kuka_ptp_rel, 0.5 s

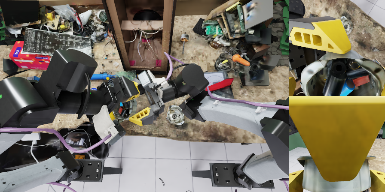R joints 45 97 48 63 -68 18, 168 75 280, -40 91 9, 91 41 -8, 71. L joints -44 65 78 -66 16 103, 164 84 295, 22 -59 -78, -39 68 -63, 92. Camera 0 -6 726, 41 7 -91, 3 -100 -7

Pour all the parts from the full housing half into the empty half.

R: PTP_REL {A1 -1.73, A2 -1.61, A3 -2.47, A4 -2.45, A5 -1.27, A6 -4.77}
R: GRIP(60.7)
L: PTP_REL {A1 9.39, A2 1.97, A3 5.26, A4 -6.03, A5 4.97, A6 2.68}
L: GRIP(92.6)
